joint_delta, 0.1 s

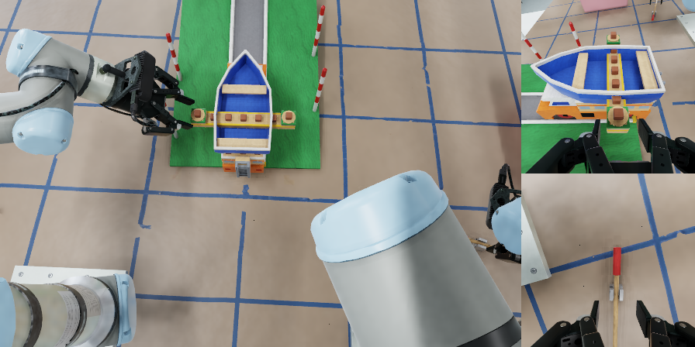R joints 24 -114 149 -126 -90 -140, 222 -548 70, 0 0 -100, 96 -29 0, 50. L joints -80 -83 -131 -58 45 103, 425 121 188, 11 -70 -70, -99 -2 -14, 53. Camera -4 -44 900, 39 1 -92, 5 -100 1

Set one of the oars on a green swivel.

R500500500500500500501 L522524513443501531501
